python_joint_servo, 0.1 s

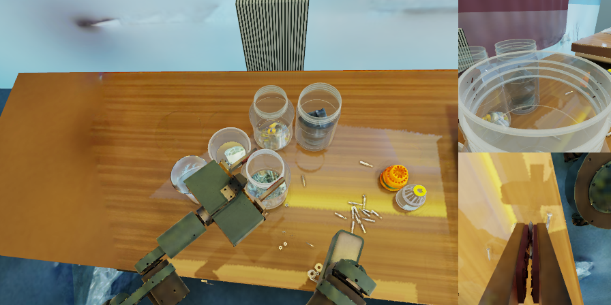R joints 131 -109 41 77 20 -114 -17, 364 -108 57, 3 1 -100, -97 26 -3, 2. L joints -90 -96 136 -98 17 18 -9, 541 35 189, 75 -66 -8, -67 -74 -5, 71. Camera 325 -27 800, 36 21 -91, 16 -97 -16
right.servo_j([2.285, -1.909, 0.707, 1.338, 0.355, -1.992, -0.290])
right.gripper.move(0.002)
left.servo_j([-1.579, -1.676, 2.378, -1.719, 0.291, 0.321, -0.165])
left.gripper.move(0.071)

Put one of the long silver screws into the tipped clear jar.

right.servo_j([2.285, -1.914, 0.659, 1.446, 0.353, -2.004, -0.356])
right.gripper.move(0.000)
left.servo_j([-1.483, -1.702, 2.411, -1.800, 0.431, 0.372, -0.092])
left.gripper.move(0.058)
